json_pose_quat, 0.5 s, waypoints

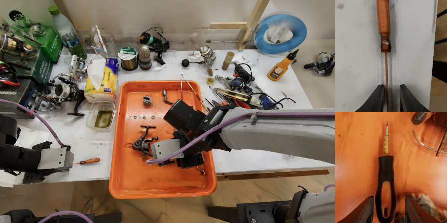R 179 -39 26, -6 29 -95, 98 17 -1, 31. L 172 311 14, 1 -41 -91, -100 -8 2, 16. Camera 55 13 567, 47 -5 -88, -6 -100 3
{"right": {"position": [0.179, -0.039, 0.026], "rotation": [0.118, -0.636, -0.757, -0.094], "gripper": 0.031}, "left": {"position": [0.172, 0.311, 0.014], "rotation": [0.152, 0.719, -0.662, 0.147], "gripper": 0.016}}

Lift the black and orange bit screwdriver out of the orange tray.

{"right": {"position": [0.176, -0.039, 0.018], "rotation": [0.116, -0.638, -0.756, -0.092], "gripper": 0.032}, "left": {"position": [0.176, 0.312, 0.015], "rotation": [0.147, 0.721, -0.660, 0.152]}}
